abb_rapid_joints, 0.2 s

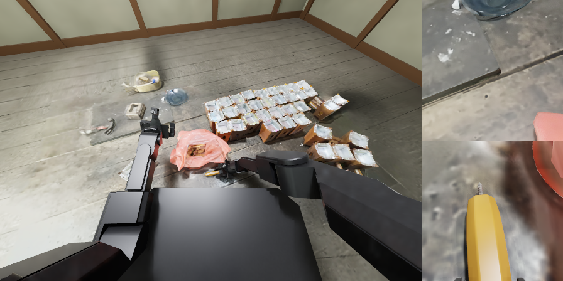R joints -34 5 105 -20 -17 27 -41, 426 -13 20, -6 81 -58, 100 9 3, 29. L joints 5 -8 0 87 -1 0 -33, 605 271 258, 85 10 -52, 2 -99 -15, 99. Torso joints 328. Base. Camera 216 25 769, 50 -1 -87, 0 -100 1
T_ROB_R: MoveAbsJ [-34.0,4.9,105.2,-20.4,-17.2,27.3,-40.7], vmax, fine, tool0;
T_ROB_R: g_MoveTo 29.3;
T_ROB_L: MoveAbsJ [5.0,-7.9,0.5,86.6,-0.8,0.1,-33.3], vmax, fine, tool0;
T_ROB_L: g_MoveTo 99.1;
Set_torso [327.9];
Set_base [0.0,0.0,0.0];

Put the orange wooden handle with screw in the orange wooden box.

T_ROB_R: MoveAbsJ [-34.0,5.1,105.2,-20.4,-17.2,27.3,-40.7], vmax, fine, tool0;
T_ROB_R: g_MoveTo 30.5;
Set_base [0.0,-0.1,0.0];
